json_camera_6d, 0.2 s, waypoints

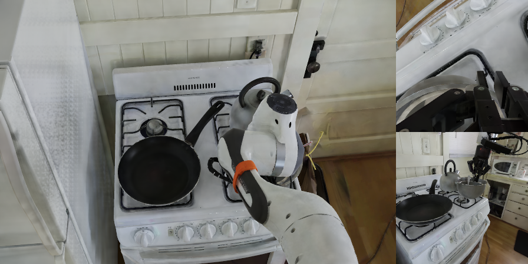R 123 125 1224, -18 55 82, -88 -46 12, 14. Camera 1220, 0 -62 -78
{"arm": {"position": [0.123, 0.125, 1.224], "rotation": [-0.442, 0.696, -0.566, -0.879, -0.460, 0.121], "gripper": 0.014}}

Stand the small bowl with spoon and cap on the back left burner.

{"arm": {"position": [0.199, 0.119, 1.203], "rotation": [-0.494, 0.678, -0.545, -0.868, -0.425, 0.258], "gripper": 0.012}}
